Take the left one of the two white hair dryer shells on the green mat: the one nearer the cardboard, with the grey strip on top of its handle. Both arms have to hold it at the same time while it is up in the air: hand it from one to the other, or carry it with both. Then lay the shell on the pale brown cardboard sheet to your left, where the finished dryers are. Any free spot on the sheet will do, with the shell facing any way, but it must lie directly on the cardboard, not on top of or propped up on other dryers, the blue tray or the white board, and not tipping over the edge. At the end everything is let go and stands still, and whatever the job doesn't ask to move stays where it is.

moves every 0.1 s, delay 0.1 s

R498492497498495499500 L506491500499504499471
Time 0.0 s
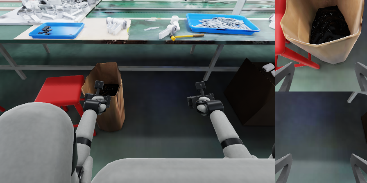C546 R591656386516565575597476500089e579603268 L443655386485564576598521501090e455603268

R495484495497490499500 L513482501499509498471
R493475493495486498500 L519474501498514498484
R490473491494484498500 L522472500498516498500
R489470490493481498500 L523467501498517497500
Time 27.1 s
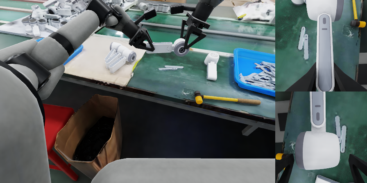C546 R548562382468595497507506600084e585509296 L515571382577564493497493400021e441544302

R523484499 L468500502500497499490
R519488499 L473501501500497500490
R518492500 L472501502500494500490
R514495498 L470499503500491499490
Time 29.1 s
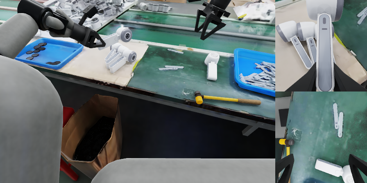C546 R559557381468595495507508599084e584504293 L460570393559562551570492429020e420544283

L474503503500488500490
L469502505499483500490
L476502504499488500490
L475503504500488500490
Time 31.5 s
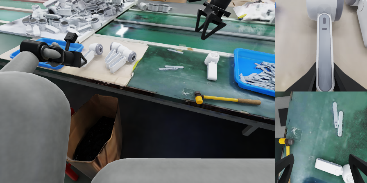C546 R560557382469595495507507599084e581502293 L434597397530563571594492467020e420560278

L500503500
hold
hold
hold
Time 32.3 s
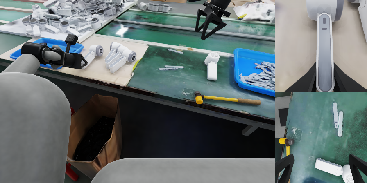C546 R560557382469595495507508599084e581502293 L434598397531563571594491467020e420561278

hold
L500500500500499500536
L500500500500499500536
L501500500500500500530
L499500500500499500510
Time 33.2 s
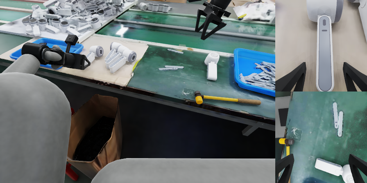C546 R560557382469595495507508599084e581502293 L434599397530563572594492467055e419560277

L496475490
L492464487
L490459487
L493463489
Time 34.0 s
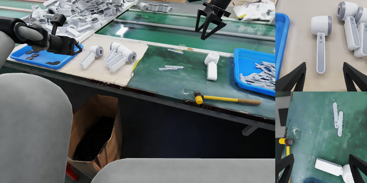C546 R560557382469595495507508599084e581502293 L432576391531562573594491468055e415552274

L500502499
L500503498
L500503499
L500501499
L500501499
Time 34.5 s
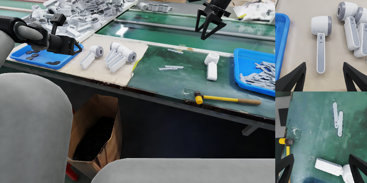C546 R560557382469595495507508599084e581502293 L432577391531562572594491468055e415552274

hold
hold
hold
hold
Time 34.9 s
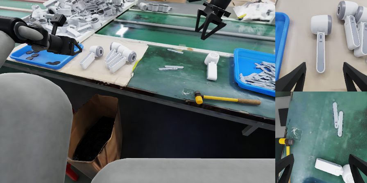C546 R560557382469595495507508599084e581502293 L432577391531562572594491468055e415552274

hold
hold
hold
hold
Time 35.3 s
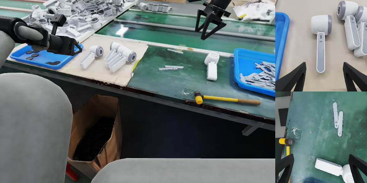C546 R560557382469595495507508599084e581502293 L432577391531562572594491468055e415552274

hold
hold
hold
hold
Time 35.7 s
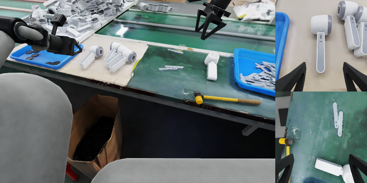C546 R560557382469595495507508599084e581502293 L432577391531562572594491468055e415552274

done
